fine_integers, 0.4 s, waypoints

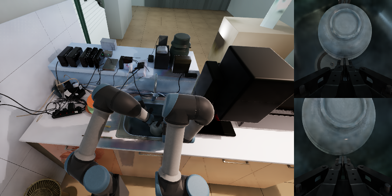R 464 -136 -121, 19 -2 -98, 85 -50 17, 1. L 542 3 -115, -24 -43 -87, -87 49 0, 1. Camera -122 6 973, 67 3 -74, 8 -100 2
46420,-13629,-12095,26251,15042,2370,136,54220,340,-11472,13545,-23020,3555,135

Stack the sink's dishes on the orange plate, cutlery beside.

46381,-13166,-10050,26758,14929,4155,0,53955,4,-11178,13056,-22829,3782,21
